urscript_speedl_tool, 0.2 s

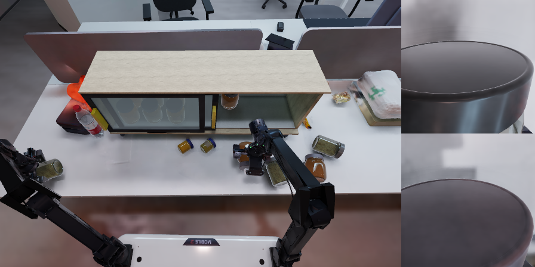R 196 805 374, -15 98 16, -99 -15 3, 87. L -699 809 310, -7 99 12, -36 -13 92, 80. Camera 891, -1 85 52, 100 1 0

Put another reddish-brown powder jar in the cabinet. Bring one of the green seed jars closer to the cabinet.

speedl(in_tool([-0.031, 0.015, -0.040, -0.24, -0.34, 0.59]), a=5) # right
rq_move(70) # right
speedl(in_tool([-0.138, -0.006, -0.051, 0.20, -0.17, 0.38]), a=5) # left
rq_move(89) # left
